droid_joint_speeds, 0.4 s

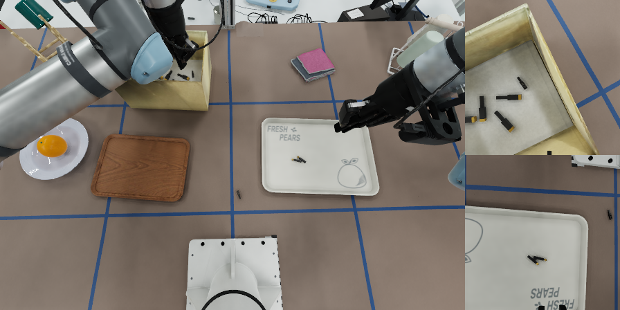R joints 44 -81 124 -82 126 -114, 380 -274 230, 0 26 -97, 2 97 26, 17. L joints -48 -143 -80 -83 -122 -22, 610 123 199, 0 0 -100, -51 -86 0, 5. Camera 189 -7 648, 30 -1 -95, -3 -100 0

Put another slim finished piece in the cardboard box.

[0.00, 0.00, 0.00, 0.00, 0.00, 0.00, 0.80, -0.01, -0.02, 0.10, -0.08, -0.01, 0.01, 0.99]
